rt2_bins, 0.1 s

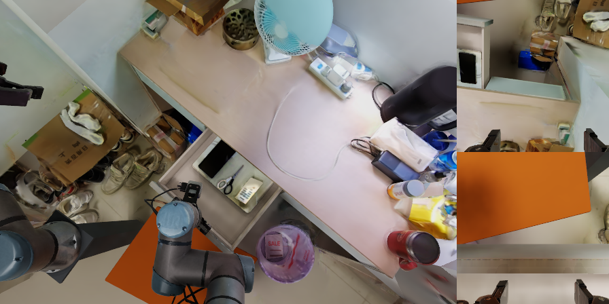R 317 -3 2, 3 0 -100, 13 99 0, 72. L 374 375 426, 46 1 -89, -2 100 0, 88. Camera 384 -91 874, 19 13 -97, 55 -84 0

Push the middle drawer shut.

0 117 130 128 128 126 129 47 128 128 128 128 128 128 0
